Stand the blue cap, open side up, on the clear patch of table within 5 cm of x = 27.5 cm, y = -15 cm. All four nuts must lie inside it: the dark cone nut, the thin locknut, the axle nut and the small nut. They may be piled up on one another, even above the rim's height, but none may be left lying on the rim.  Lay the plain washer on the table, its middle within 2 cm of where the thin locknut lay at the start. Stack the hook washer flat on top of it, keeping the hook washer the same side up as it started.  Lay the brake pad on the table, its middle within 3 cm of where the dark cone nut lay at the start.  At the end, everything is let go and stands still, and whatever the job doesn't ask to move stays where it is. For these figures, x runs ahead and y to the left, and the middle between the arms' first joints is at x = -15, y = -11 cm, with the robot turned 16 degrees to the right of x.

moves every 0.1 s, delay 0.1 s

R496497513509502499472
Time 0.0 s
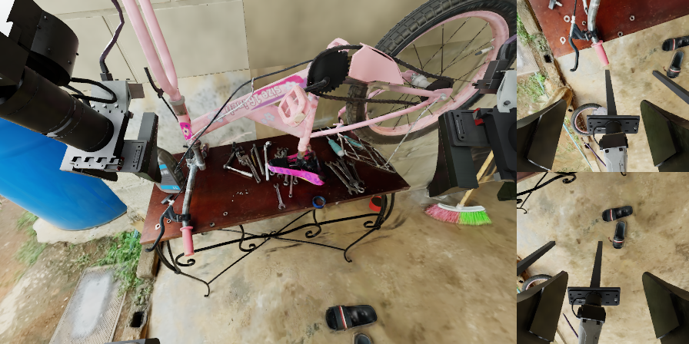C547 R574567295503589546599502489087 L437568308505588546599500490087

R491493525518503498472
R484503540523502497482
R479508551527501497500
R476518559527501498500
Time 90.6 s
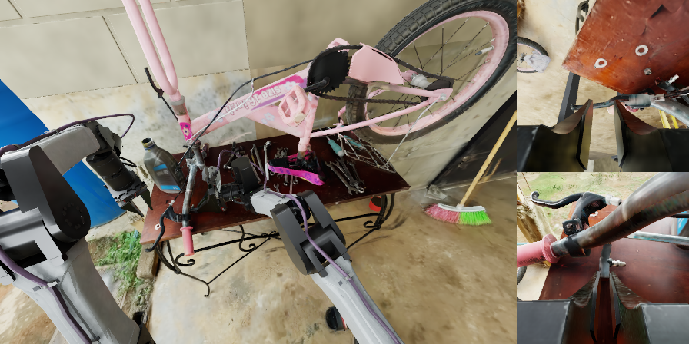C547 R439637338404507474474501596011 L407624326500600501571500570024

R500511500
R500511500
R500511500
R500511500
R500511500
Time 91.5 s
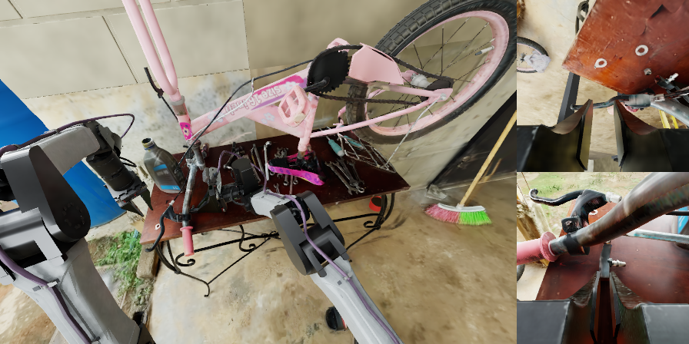C547 R438638338404507473473500596011 L407624326500600501571500570024

hold
R500500500500500500514
R500500500500500500507
hold
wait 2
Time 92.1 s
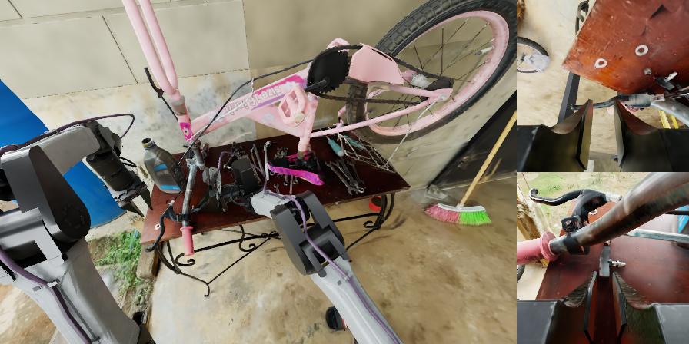C547 R439639338404507473473500596017 L407624326500600501571500570024

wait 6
R500500500500500500492
R500500500500500500492
hold
hold
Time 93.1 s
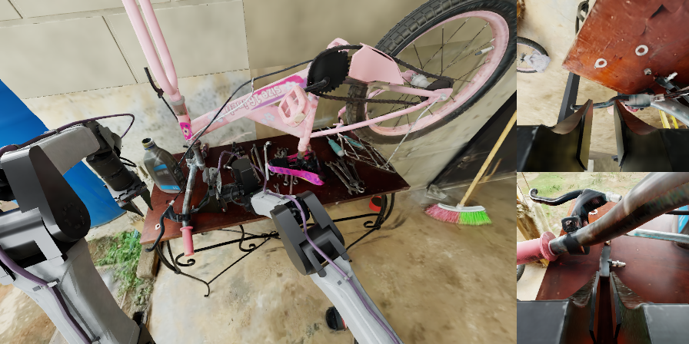C547 R439639338404507473473500596011 L407624326500600501571500570024

hold
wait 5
R500500500500500500489
R500500500500500500489
R500500500500500500491
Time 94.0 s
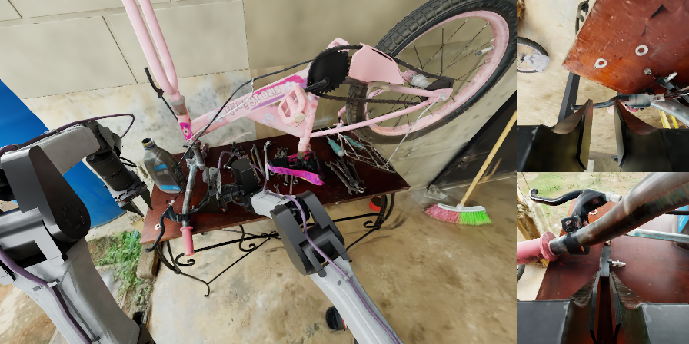C547 R439639338404507473473500596011 L407624326500600501571500570024

R500500500500500500491
R500500500500500500491
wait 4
R498500500
R496499501501502500491
R494499500
R493499499
R492499498
R491499497501501500491
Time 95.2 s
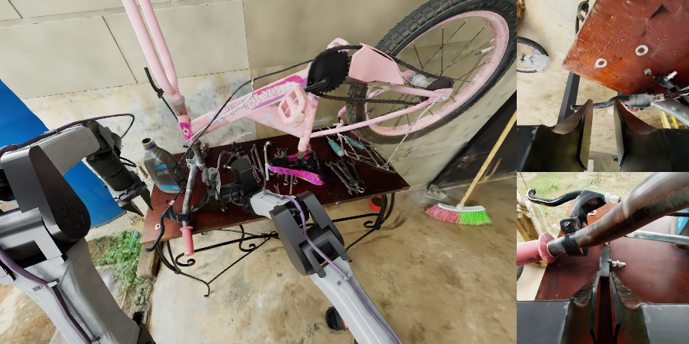C547 R438639338404507474474499597011 L407624326500600501571500570024

R491499497
R491499497501501500491
R491499498501502500491
R491499498
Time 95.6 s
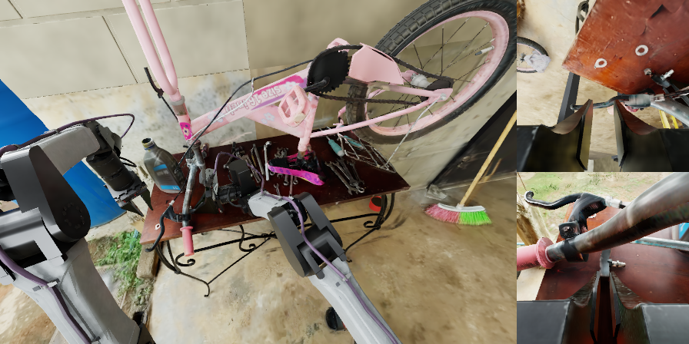C547 R436639337403507475475499597011 L407624326500600501571500570024

R492499497
R492499496
R494499496
R496499497
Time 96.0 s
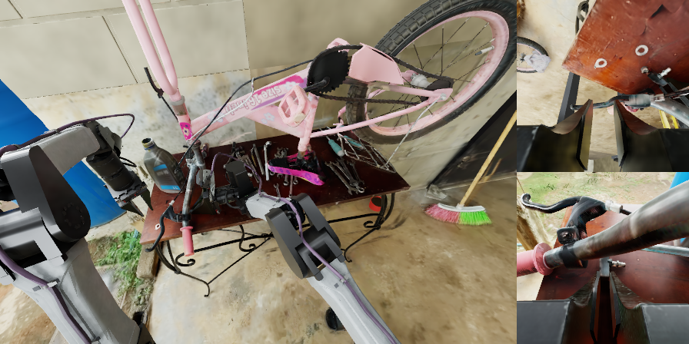C547 R434638336403507476476498597011 L407624326500600501571500570024

R498499498
hold
hold
R498499499501500500491
R496500499
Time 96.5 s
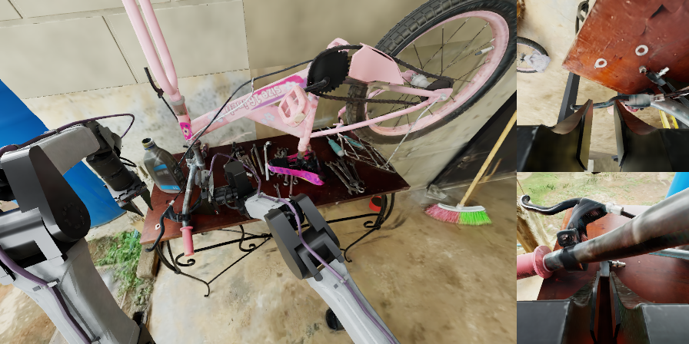C547 R433638336403507477476498597011 L407624326500600501571500570024

R495500499501501500491
R495499499
R495499499
R496499499
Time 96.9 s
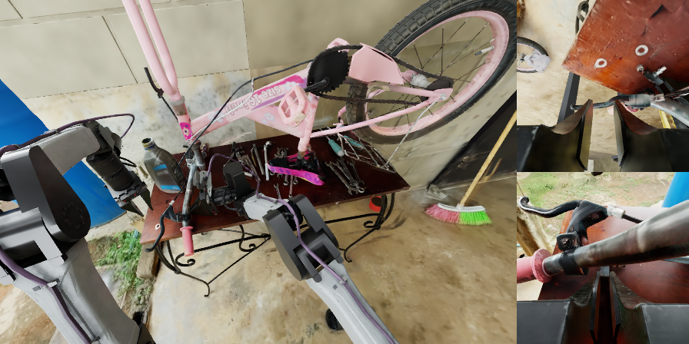C547 R432639336403507477477498597011 L407624326500600501571500570024

R496499500502501500491
R496499500
R496499500
R495499499
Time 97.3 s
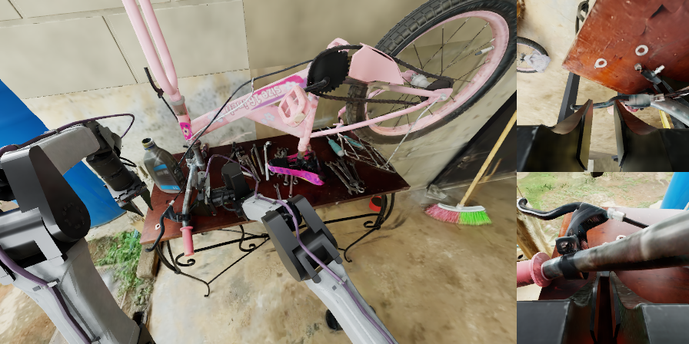C547 R431638335403508478478497597011 L407624326500600501571500570024

R495499499
R495499498
R496499499
R498499500
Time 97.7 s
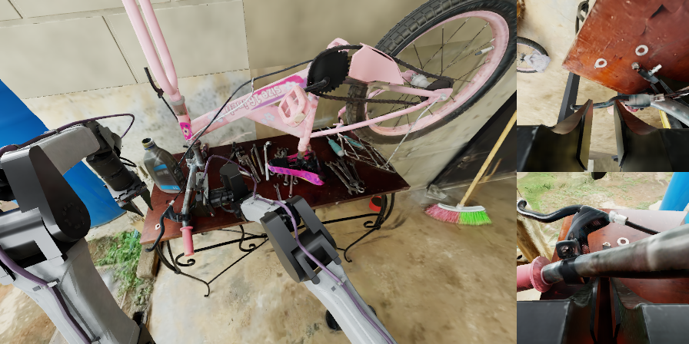C547 R430638335403508478478497597011 L407624326500600501571500570024

hold
R500500500
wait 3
R504485500502498502491
R508470499505495504491
R517468501503496503491
R525467503502497503491
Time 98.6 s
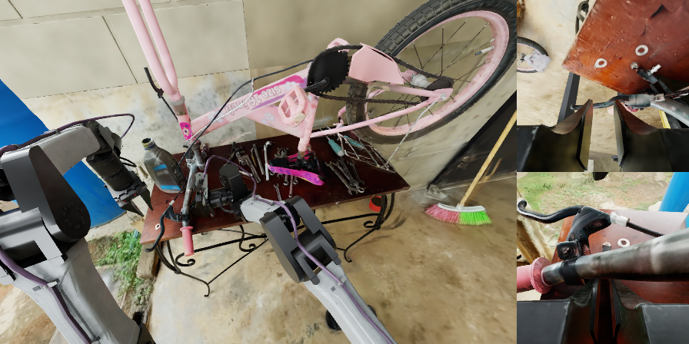C547 R430638334403507478478496597011 L407624326500600501571500570024

R532464506502500502491
R536461511505502502491
R544452516507512502491
R550445520510520502491
